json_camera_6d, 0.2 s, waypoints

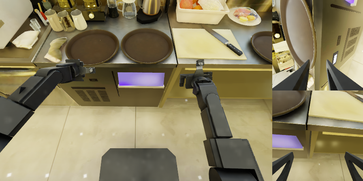R 294 -81 642, 9 -47 88, 99 -6 -13, 99. L -290 -123 656, 5 -31 95, 0 95 31, 31. Base. Camera 568, 0 -50 -87
{"right": {"position": [0.294, -0.081, 0.642], "rotation": [-0.111, -0.882, -0.458, 0.990, -0.059, -0.127], "gripper": 0.099}, "left": {"position": [-0.290, -0.123, 0.656], "rotation": [0.999, 0.012, -0.048, 0.003, 0.949, 0.315], "gripper": 0.031}, "base": [0.000, 0.000, 0.000]}

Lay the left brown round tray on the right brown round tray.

{"right": {"position": [0.294, -0.081, 0.641], "rotation": [-0.111, -0.882, -0.459, 0.990, -0.059, -0.127], "gripper": 0.099}, "left": {"position": [-0.294, -0.131, 0.654], "rotation": [0.999, 0.039, -0.033, -0.027, 0.947, 0.320], "gripper": 0.032}, "base": [0.000, 0.000, 0.000]}
